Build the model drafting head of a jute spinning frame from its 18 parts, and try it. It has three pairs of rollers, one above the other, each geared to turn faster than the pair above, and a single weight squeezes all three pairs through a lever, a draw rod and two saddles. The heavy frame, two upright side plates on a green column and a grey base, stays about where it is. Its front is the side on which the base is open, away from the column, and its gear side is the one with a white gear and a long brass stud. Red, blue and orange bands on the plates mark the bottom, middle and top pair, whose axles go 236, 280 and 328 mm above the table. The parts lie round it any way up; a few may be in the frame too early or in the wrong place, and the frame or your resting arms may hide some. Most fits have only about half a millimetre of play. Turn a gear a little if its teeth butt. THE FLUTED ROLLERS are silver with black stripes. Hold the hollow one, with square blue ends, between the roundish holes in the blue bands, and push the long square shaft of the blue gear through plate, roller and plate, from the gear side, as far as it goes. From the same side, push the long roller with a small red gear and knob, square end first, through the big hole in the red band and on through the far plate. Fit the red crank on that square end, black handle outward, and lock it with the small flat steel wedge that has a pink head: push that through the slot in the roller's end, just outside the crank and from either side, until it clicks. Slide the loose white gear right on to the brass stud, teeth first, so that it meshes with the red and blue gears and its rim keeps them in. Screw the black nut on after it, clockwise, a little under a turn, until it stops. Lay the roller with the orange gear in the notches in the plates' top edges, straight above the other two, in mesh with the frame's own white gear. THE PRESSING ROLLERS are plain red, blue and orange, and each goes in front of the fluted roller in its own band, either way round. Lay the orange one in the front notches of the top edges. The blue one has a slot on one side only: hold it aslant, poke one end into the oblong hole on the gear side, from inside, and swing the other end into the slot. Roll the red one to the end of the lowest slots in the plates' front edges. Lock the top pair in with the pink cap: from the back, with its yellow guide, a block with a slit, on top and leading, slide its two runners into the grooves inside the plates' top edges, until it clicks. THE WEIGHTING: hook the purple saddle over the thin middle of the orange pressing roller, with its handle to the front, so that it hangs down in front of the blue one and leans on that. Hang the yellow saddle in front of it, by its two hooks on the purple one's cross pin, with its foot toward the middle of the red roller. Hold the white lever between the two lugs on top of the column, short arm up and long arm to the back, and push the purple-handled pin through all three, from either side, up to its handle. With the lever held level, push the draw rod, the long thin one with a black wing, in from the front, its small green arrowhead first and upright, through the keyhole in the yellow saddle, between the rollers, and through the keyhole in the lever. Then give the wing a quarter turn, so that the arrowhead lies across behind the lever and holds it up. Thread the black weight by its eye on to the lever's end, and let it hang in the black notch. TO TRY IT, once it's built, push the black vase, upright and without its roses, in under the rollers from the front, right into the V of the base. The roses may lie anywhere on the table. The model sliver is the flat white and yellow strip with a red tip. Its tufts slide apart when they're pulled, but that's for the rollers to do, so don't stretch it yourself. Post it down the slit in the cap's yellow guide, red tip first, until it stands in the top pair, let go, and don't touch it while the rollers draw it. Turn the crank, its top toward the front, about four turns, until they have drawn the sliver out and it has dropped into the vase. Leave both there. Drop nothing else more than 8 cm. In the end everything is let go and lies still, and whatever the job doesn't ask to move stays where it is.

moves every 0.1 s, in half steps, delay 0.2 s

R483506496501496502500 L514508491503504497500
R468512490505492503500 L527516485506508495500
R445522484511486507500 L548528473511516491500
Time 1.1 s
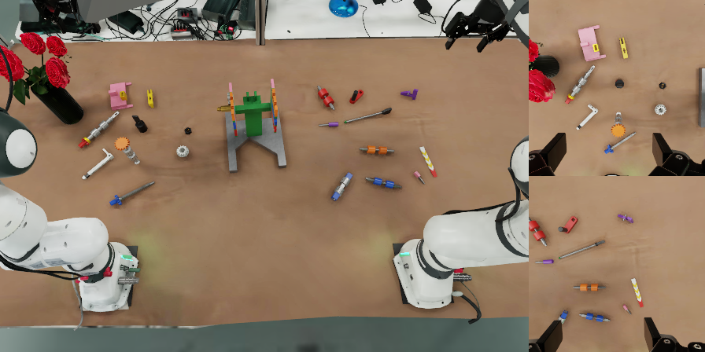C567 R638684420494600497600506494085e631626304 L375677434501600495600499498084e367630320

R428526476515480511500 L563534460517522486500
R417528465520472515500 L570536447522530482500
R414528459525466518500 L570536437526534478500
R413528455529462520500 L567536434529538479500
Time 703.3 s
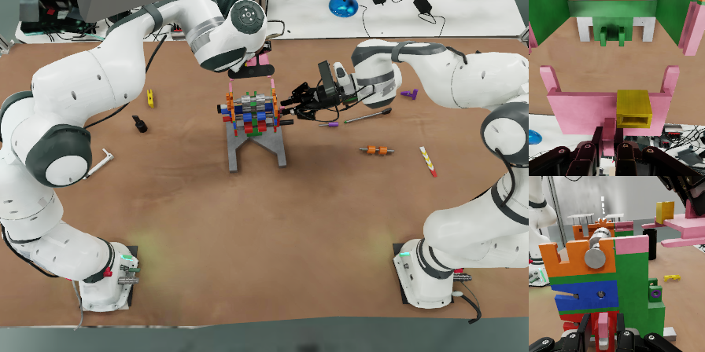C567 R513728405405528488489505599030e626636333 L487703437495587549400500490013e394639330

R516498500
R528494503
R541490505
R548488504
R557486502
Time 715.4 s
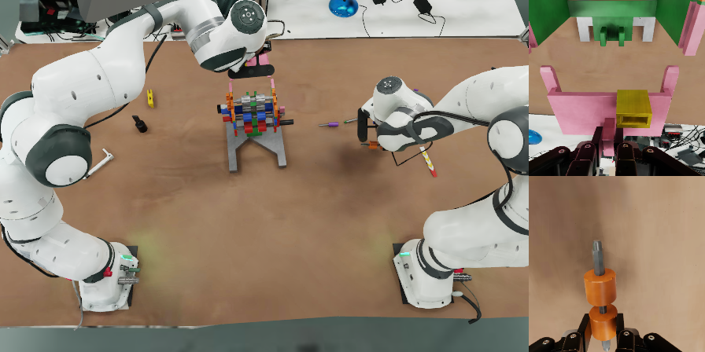C567 R612778397526596496510501599030e626631320 L487703437495587550400500490013e394639330

R464382394503496497490
R452380392508492494490
R441382395511490491490
R432388400514486488490
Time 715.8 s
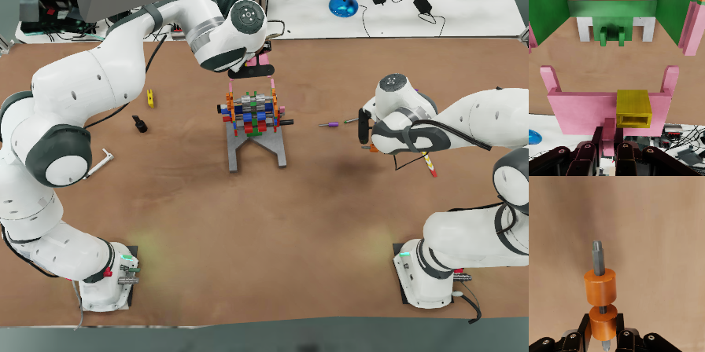C567 R607763384527596494510503599030e621627298 L487703437495587550400500490013e394639330

R426392405517486489490
R418396414519486489490
R412398422523486486490e524540360
R401400431528488487490e528540386
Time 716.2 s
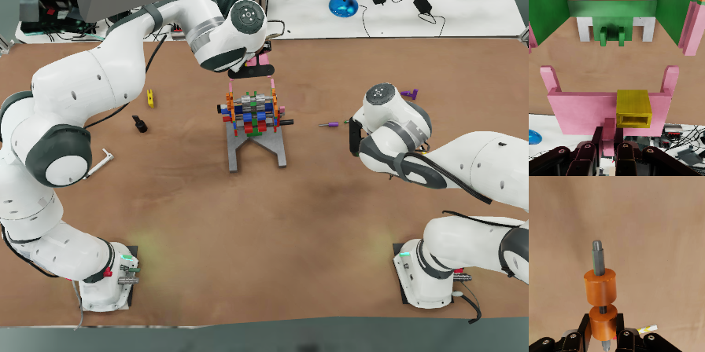C567 R594746368535594504502495600030e619630270 L487703437495587550400500490013e394639330

R391400437529488489490
R381400448531488490490
R376398457534488490490
R372400468536488493490
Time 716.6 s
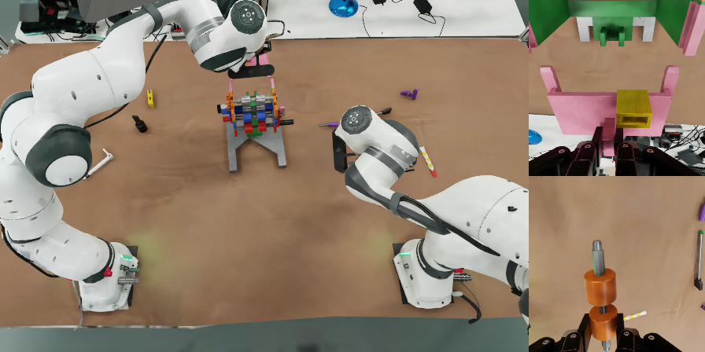C567 R581734359541589519495481598030e621634257 L487703437495587550400500490013e394639330

R370400478539488494490
R371400492543488495490
R371402501547490497490
R384412513543492501490
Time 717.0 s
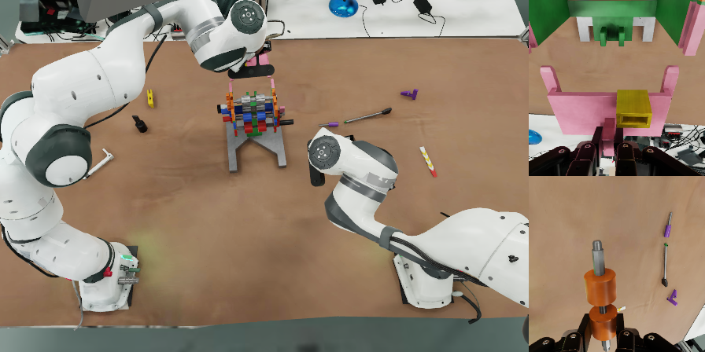C567 R560719353543580541487460591030e619638250 L487703437495587550400500490013e394639330

R394422520539492504490
R407428526535494505490
R409432531536494509490e459512495
R404434535537492511490e458516493
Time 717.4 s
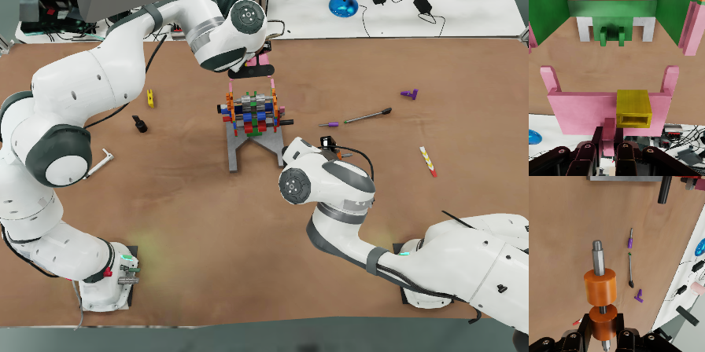C567 R547711354541572556484445582030e615640249 L487703437495587550400500490013e394639330

R407440536536492512490
R405444540534490513490
R405444545534490516490
R402442551535490517490
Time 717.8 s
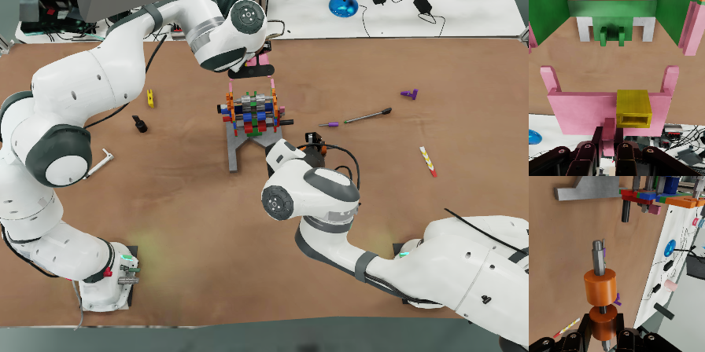C567 R535705358536564568485432572030e610642248 L487703437495587550400500490013e394639330

R425452539527494514490
R426452543527494514490
R422452550528494515490
R411448559531492518490
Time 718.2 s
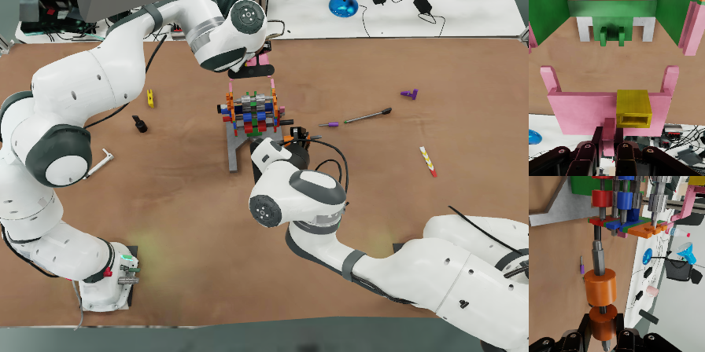C567 R525701363531557576488423563030e604644248 L487703437495587550400500490013e394639330

R407452567531492518490
R408454574530492517490
R412456573528494518490
R416464578523494515490
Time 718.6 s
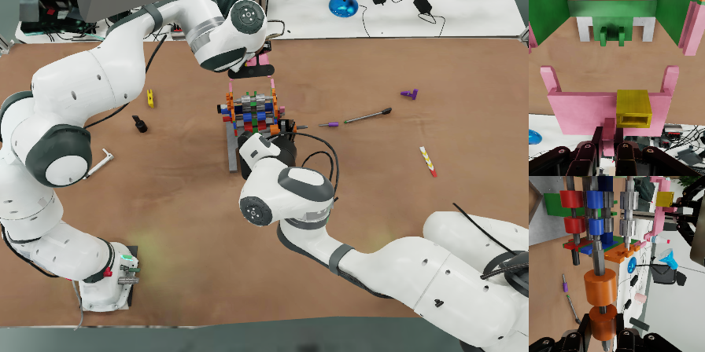C567 R515698371524550583492416553030e596647249 L487703437495587550400500490013e394639330

R419470581519494510490
R422474581515496508490
R436474561514496507490
R444480554511496507490
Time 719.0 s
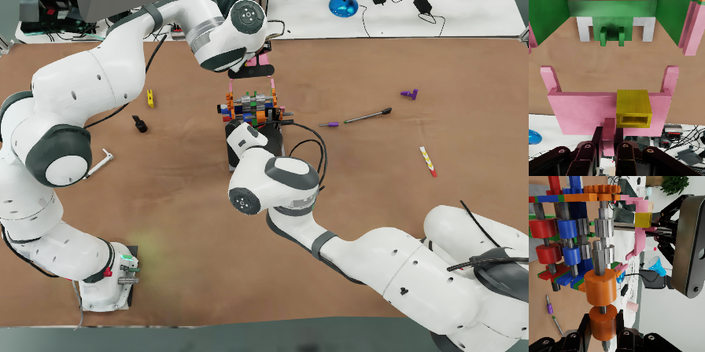C567 R506698382521546586495412548030e587650252 L487703437495587550400500490013e394639330

R452484545511496507490
R454486541511496507490
R455486537509496505490
R460482530509496505490
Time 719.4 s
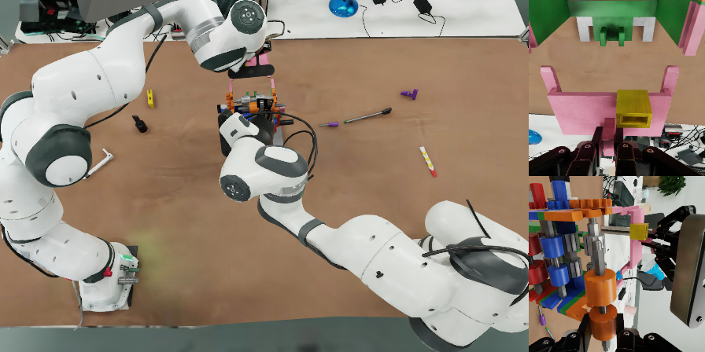C567 R503700389521545587496412547030e581653257 L487703437495587550400500490013e394639330

R462482524508496506490
R466482518509494508490
R466486515509494508490
R467488514508496506490
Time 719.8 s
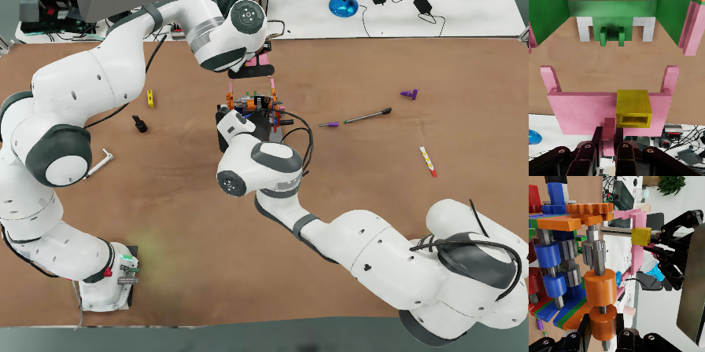C567 R501702392522544587495411546030e578654259 L487703437495587550400500490013e394639330

R470490514508496506490
R470490514506496508490
R472482513508496509490
R472478510508496509490
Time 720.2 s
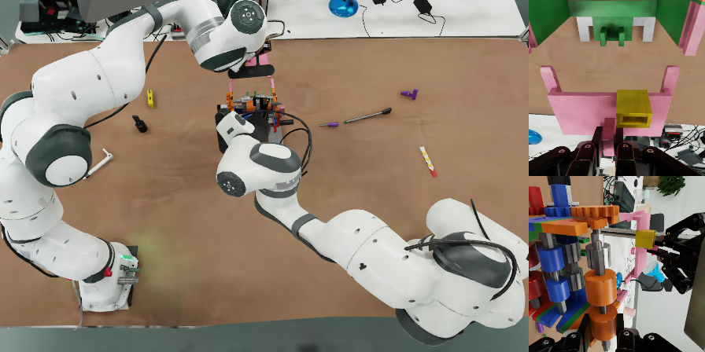C567 R501704392522544587495411546030e577655259 L487703437495587550400500490013e394639330

R471474509506496508490
R472474507506494508490
R472474507506494508490
R472474507506496508490
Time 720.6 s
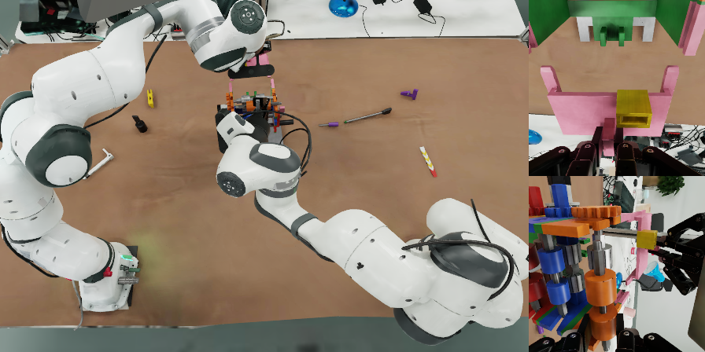C567 R500705393522544587495411546030e576655260 L487703437495587550400500490013e394639330

R472474507506496508490
R474474509506496508490
R474474509506496508490
R474474509506496508490
R472474507506496508490
R472474507506496508490
R477476506505496506490
R480478507505496506490
R481478505505498506490
R482480507505498506490
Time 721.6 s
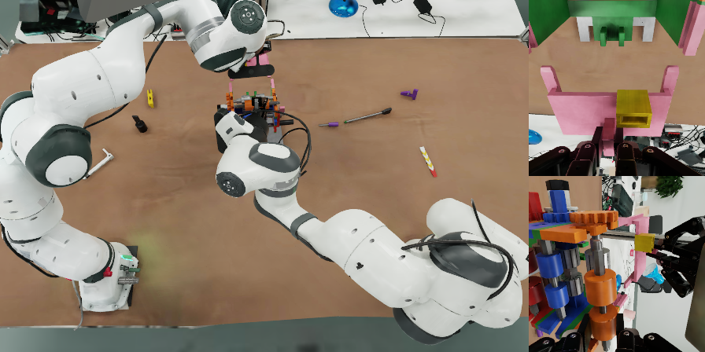C567 R499704393520543588496411545030e576655260 L487703437495587550400500490013e394639330

R482480507505498506490
R482480507504498505490
R481480505504498505490
R481480505504498505490
R483480504504498505490
R483480504504498505490
R483480504504498505490
R483480504504498505490
R483480504504498505490
R485482504504498505490
R490486503
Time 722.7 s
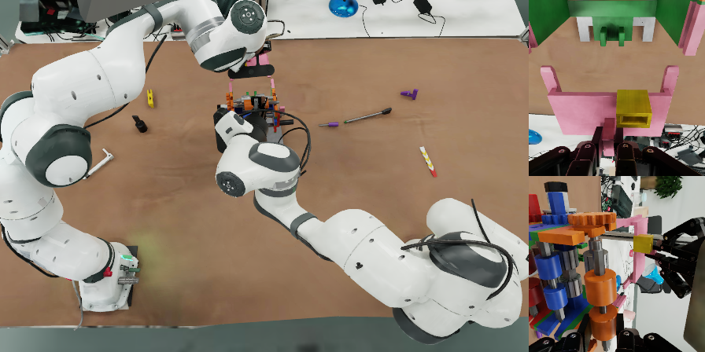C567 R498703393520543588496411544030e576656260 L487703437495587550400500490013e394639330

R495492504
hold
hold
hold
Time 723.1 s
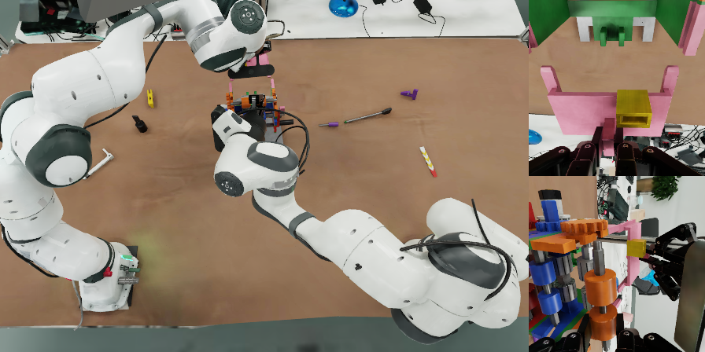C567 R497702394519542589497410543030e575656260 L487703437495587550400500490013e394639330

hold
R500504500504498502490
R500510500508498501490
R502516499510498499490
R507516499509500498490
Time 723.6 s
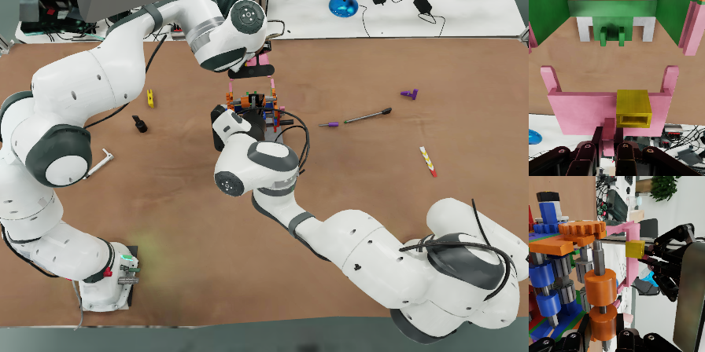C567 R496701394518541589497409542030e575657259 L487703437495587550400500490013e394639330

R509512498506500498490
R509508498
R507506496
R509506498
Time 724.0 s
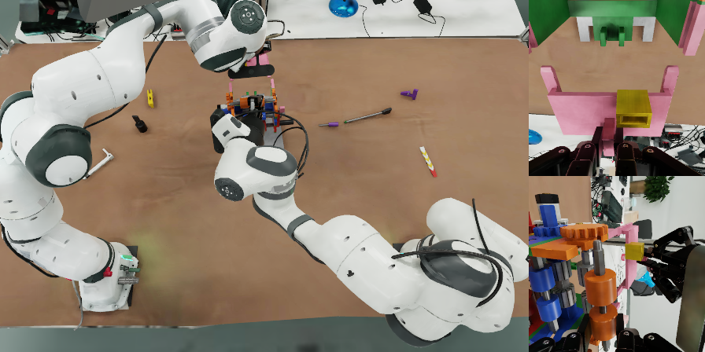C567 R496703394518537591497408539030e573660258 L487703437495587550400500490013e394639330

R509506498
R509506498
R509506498
R509506498
R509506498
R507504496
R505502493
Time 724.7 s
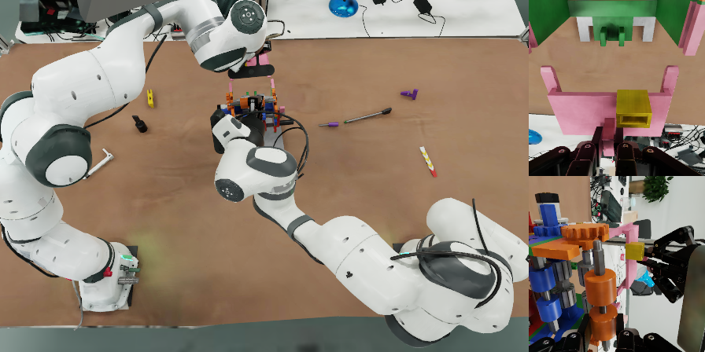C567 R496703394518537591497408539030e573660257 L487703437495587550400500490013e394639330

R502498493
R501498494
R500498497
hold
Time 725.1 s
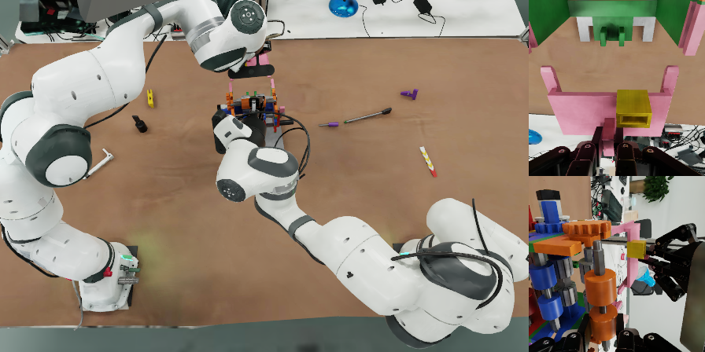C567 R497704394518537591497408539030e573660257 L487703437495587550400500490013e394639330

hold
R500504497
R500508497
R500508497
R499506498
R499504498
R497504497
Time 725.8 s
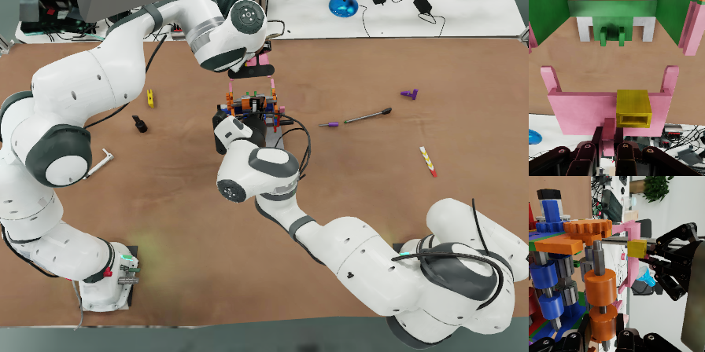C567 R497704394518538591497408539030e574660257 L487703437495587550400500490013e394639330

R497504497
R497504497
R499504498
R499502498
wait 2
R497508500
R497514500
R497514500
R498510501
R500504503
R498500504
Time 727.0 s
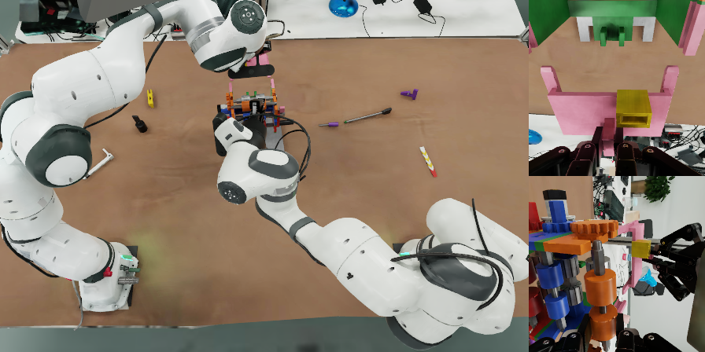C567 R497706393518538591497408539030e574660256 L487703437495587550400500490013e394639330

R498500504
R498500504
R498500504
R498500504
R498500504
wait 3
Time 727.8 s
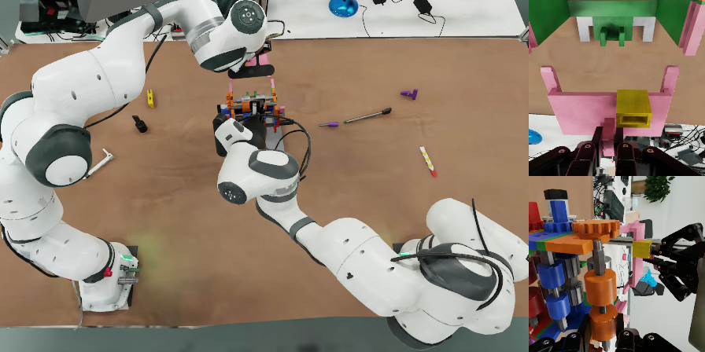C567 R497706393518538591497408539030e574660257 L487703437495587550400500490013e394639330

hold
R498504501
R497506500
R497506500
hold
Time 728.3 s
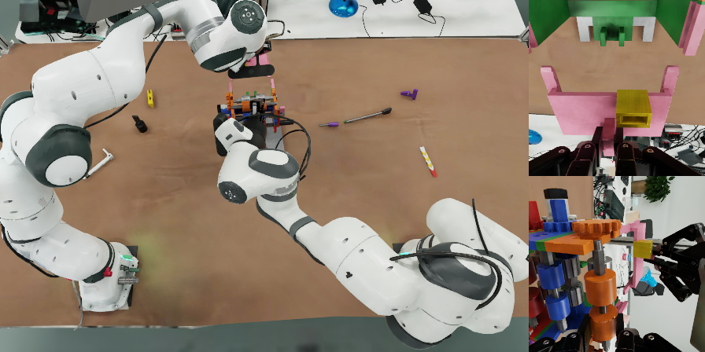C567 R497707394518538591497408539030e573660257 L487703437495587550400500490013e394639330

hold
hold
hold
hold
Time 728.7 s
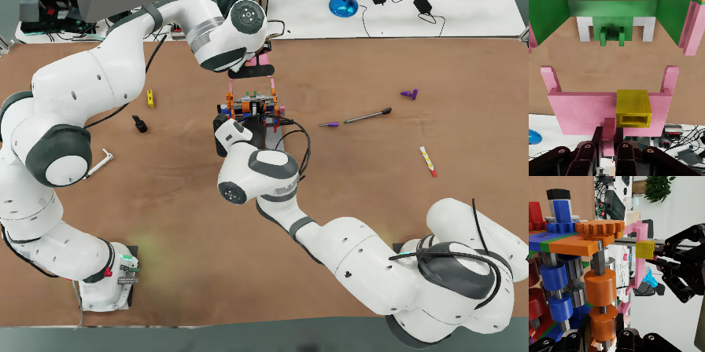C567 R497707394518538591497408539030e573661257 L487703437495587550400500490013e394639330

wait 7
R499504498
R499510498
R500514500
R500518500
R500522500
R501518502
R503514503
R504508502
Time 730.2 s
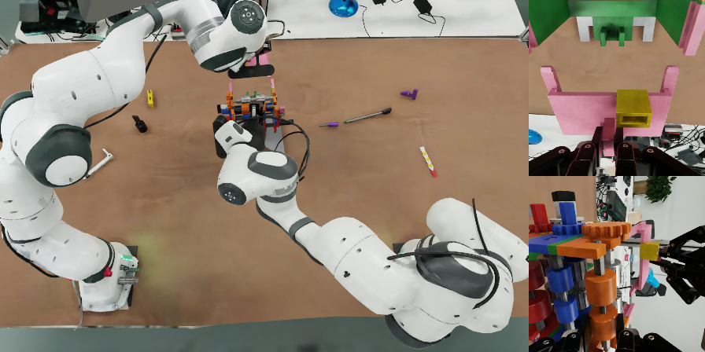C567 R497710394518538591497408540030e573661257 L487703437495587550400500490013e394639330

R504506502
R504504502
R504504502
R504504502
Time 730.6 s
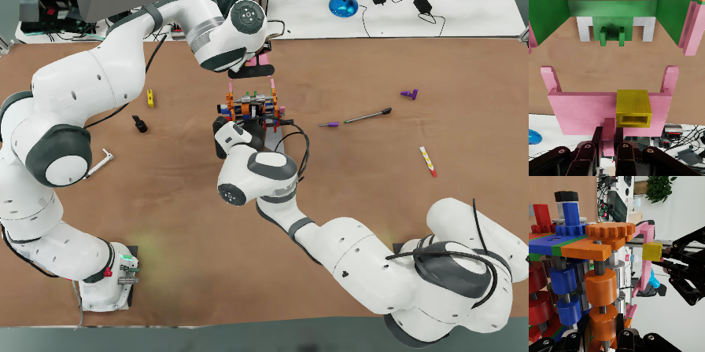C567 R497710394518538591497408539030e572661257 L487703437495587550400500490013e394639330

R504504502
R504504502
R503504500
R503502500
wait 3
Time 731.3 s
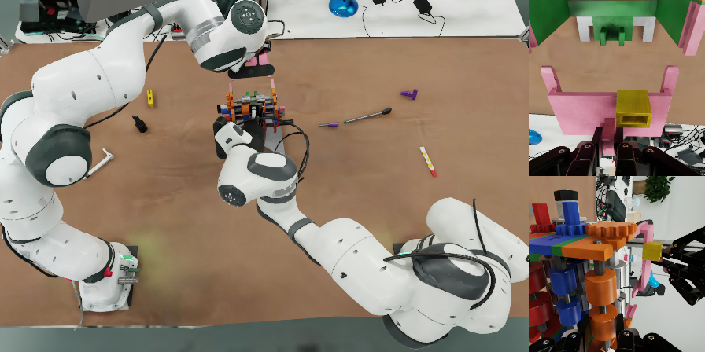C567 R497711394518537591497408538030e572662257 L487703437495587550400500490013e394639330

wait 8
R500500497500500500519
R500500497500500500519
R500500497500500500519
R500500497500500500513
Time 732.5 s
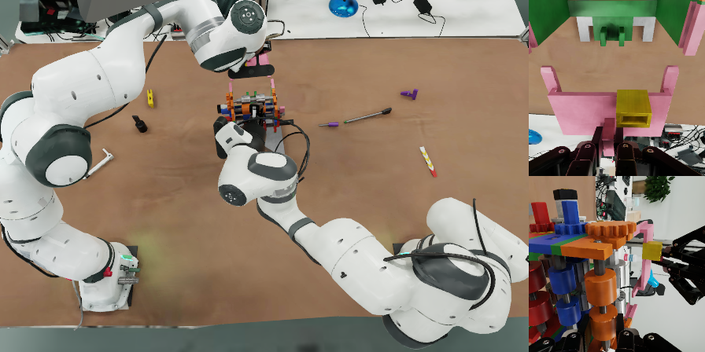C567 R497711394518537591497408539034e572662257 L487703437495587550400500490013e394639330

hold
hold
hold
hold
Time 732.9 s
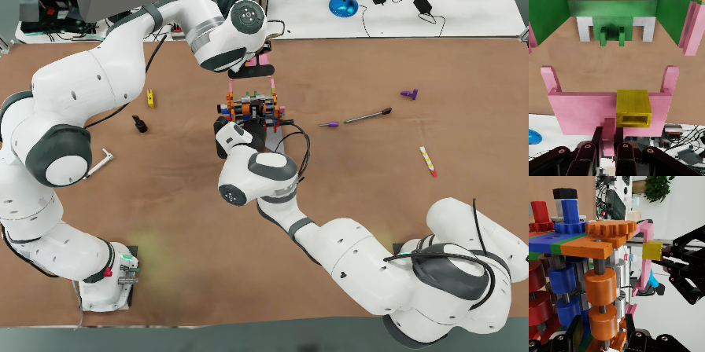C567 R497711394518537591497408538048e572662257 L487703437495587550400500490013e394639330

hold
hold
hold
hold
